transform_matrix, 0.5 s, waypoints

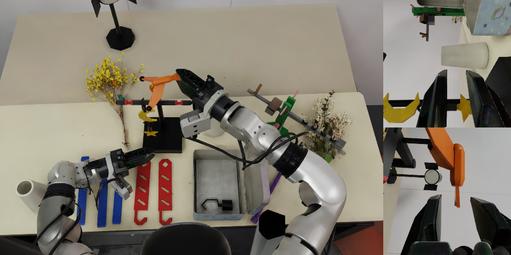R 398 5 303, 71 70 -2, -3 6 100, 28. L 313 88 107, 28 -96 -4, -2 4 -100, 17. Camera -9 -3 864, 46 -2 -89, -5 -100 -1
right matrix: -0.704 -0.025 0.710 0.398 0.708 0.058 0.704 0.005 -0.059 0.998 -0.023 0.303; gripper: 0.028
left matrix: -0.960 -0.021 0.280 0.313 -0.281 0.038 -0.959 0.088 0.009 -0.999 -0.042 0.107; gripper: 0.017

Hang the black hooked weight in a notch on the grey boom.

right matrix: -0.759 0.002 0.651 0.355 0.651 -0.010 0.759 -0.048 0.009 1.000 0.006 0.298; gripper: 0.030
left matrix: -0.948 -0.177 0.264 0.300 -0.297 0.201 -0.933 0.028 0.112 -0.963 -0.243 0.111; gripper: 0.016
